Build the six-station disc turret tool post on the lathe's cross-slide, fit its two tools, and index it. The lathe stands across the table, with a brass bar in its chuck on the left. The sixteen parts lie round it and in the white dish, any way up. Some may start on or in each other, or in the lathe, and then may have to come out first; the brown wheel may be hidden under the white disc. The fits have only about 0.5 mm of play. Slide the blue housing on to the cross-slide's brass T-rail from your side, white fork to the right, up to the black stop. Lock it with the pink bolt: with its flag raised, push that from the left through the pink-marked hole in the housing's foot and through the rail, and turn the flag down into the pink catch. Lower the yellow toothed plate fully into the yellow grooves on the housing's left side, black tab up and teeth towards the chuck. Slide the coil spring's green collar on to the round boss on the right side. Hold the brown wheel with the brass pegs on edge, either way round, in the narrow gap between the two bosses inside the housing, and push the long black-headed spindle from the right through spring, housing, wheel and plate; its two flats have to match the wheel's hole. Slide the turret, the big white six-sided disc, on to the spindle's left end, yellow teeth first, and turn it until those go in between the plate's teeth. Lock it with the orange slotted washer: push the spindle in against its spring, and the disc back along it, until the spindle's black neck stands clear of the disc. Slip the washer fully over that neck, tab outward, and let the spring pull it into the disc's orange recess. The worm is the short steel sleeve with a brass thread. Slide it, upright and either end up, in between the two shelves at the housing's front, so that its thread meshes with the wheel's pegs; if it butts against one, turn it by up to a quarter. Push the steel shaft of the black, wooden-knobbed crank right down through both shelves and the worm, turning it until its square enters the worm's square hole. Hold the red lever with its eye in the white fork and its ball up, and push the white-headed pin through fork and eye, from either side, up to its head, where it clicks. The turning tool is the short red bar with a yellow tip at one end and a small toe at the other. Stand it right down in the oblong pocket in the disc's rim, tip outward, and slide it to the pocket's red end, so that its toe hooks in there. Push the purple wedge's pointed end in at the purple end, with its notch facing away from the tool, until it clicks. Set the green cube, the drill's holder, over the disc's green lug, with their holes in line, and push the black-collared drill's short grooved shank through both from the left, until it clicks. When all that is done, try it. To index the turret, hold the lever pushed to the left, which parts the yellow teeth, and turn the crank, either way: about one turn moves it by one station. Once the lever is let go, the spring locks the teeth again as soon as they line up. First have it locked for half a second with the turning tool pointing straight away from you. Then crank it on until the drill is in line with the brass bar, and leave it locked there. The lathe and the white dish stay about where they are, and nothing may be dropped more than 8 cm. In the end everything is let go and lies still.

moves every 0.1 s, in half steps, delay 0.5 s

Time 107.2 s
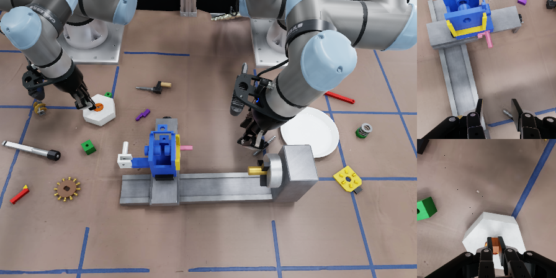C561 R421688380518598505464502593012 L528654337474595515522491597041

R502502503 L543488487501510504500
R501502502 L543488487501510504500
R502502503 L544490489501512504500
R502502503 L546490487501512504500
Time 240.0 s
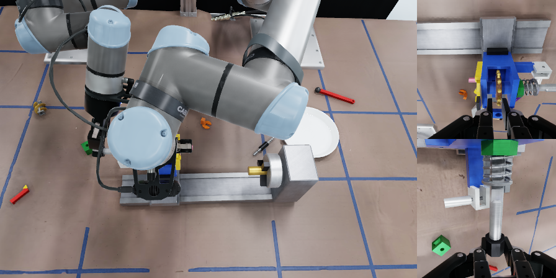C561 R440668331477588458503457410027 L482652327499590543400500497015

R516500501 L543488517501500504513
R514500499497500500490 L543490520499502506513
R514502499 L540490520500502507513
R514502499494500499490 L535492526500506513500
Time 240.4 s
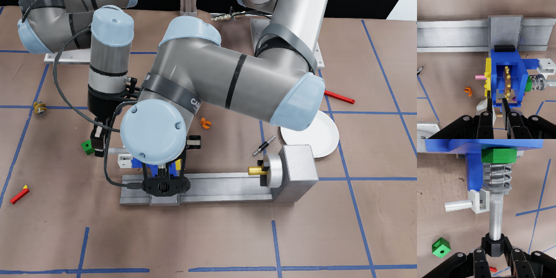C561 R441668331477587457503457410027 L486649328499590543400500497015

R514502499 L532494531499508518500
R514502499 L527496535498510524500
R514502499494500499490 L524496537497510525500
R514502499 L522498541498512527500
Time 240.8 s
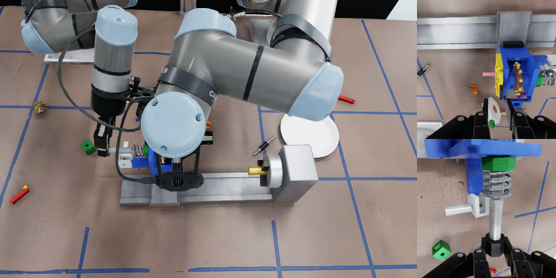C561 R443668332477587456503456410027 L492648330498590543400499498028

R514502499494500499490 L520498543498512530500
R514502499493500500490 L519498544498512530500
R514502499493500500490 L519498544498512530500
R520500500490500500490 L519498544498514530500
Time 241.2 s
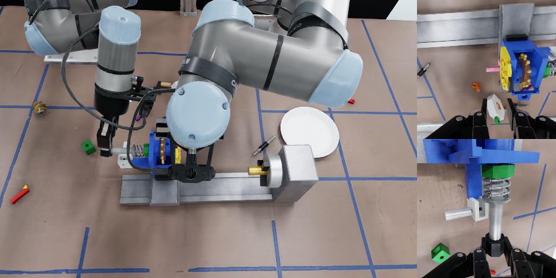C561 R445668331478586454503454411027 L496647333492590543400491501028

R526500500487500500490 L519498544499514531500
R531500501483500501490 L519498544499514531500
R534500502482500499490 L519498544499514531500
R536502500479500499490 L519498544498514530500
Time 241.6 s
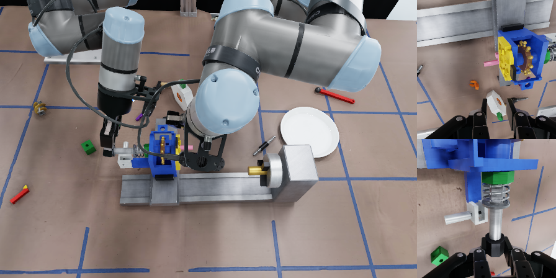C561 R446668331478585452503452413027 L498646339484589542402479506028

R536502500479500499490 L519498544496514531500
R536502500479500499490 L517498545496514531500
R536502500480500500490 L516498543496514531500
R528500501484500499490 L516498543496516531500
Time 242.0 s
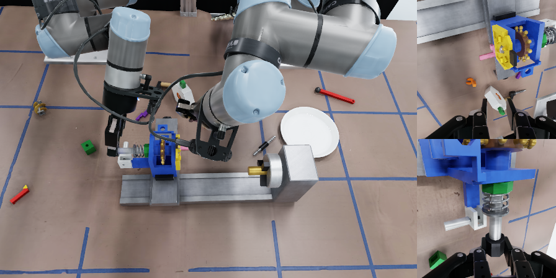C561 R449667331478582447503447415027 L500646344475587543406467512028

R523500500490500500490 L514498545494518532500
R517500502 L513498546493518533500
R513502500 L510498540492518529500
R508502501 L509500541492518529500
